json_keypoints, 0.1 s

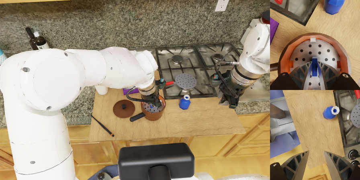R 344 -308 211, 17 1 -99, 95 -25 16, 31. L 426 -59 88, 14 -24 -96, -88 -48 -1, 9. Camera -21 27 722, 65 -1 -76, -4 -100 -3
{"right": {"points": [323.9, -309.1, 328.9, 319.2, -301.7, 206.5, 368.3, -314.6, 214.7]}, "left": {"points": [409.5, -30.2, 203.2, 413.3, -65.7, 87.7, 438.6, -51.8, 87.9]}}

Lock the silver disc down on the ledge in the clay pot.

{"right": {"points": [323.7, -309.1, 328.9, 319.6, -301.8, 206.5, 367.9, -314.5, 214.6]}, "left": {"points": [409.0, -30.5, 203.2, 405.0, -70.3, 87.7, 445.8, -47.9, 88.0]}}
